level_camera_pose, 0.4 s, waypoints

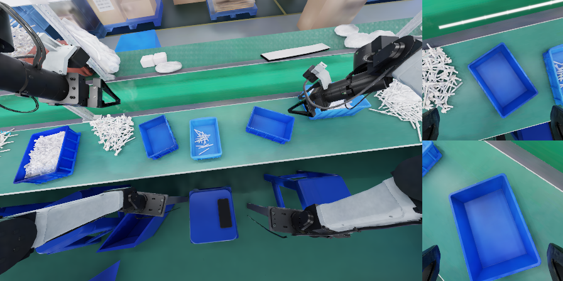R 306 377 319, -52 79 31, 66 14 74, 97. L -331 252 251, 7 89 45, 99 -2 -12, 98. Camera 562, -5 91 41, 100 5 0
R577594330448579531566514574097 L417563313507589545599498488098

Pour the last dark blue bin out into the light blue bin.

R587576307483588545598509519098 L417563313507589546599498488098
